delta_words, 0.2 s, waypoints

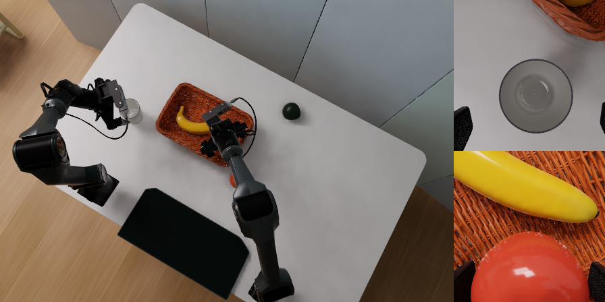R -14 1338 335, -4 99 12, 85 -3 53, 92. L -334 1265 426, 42 90 13, 32 -1 -95, 99. Camera 1391, 0 98 22, 100 0 0

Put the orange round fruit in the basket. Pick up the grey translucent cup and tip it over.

R right 2 up 36 near 4 cw 1 open 1 L right 0 open 1
